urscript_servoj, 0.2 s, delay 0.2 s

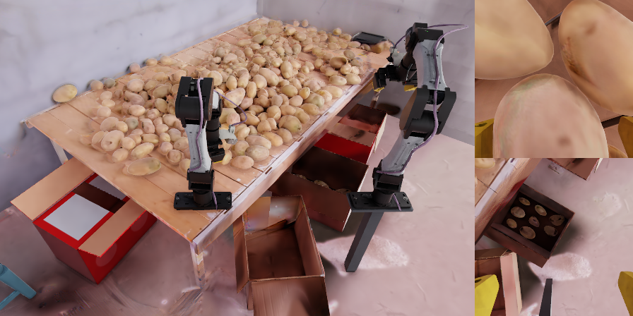R joints -14 77 97 -84 -5 -12, 269 -360 750, 44 -2 -90, -1 -100 2, 94. L joints -7 88 45 -46 -2 62, 237 289 477, 4 3 -100, -93 -37 -4, 86. Camera -747 198 1325, 75 -1 -66, -1 -100 0
servoj([-0.2377, 1.3450, 1.6881, -1.4657, -0.0855, -0.2122]) # right
rq_move(0) # right
servoj([-0.1189, 1.5288, 0.7889, -0.7988, -0.0374, 1.0811]) # left
rq_move(23) # left

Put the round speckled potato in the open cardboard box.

servoj([-0.1160, 1.5302, 0.7915, -0.7850, -0.0478, 1.0667]) # left
rq_move(25) # left
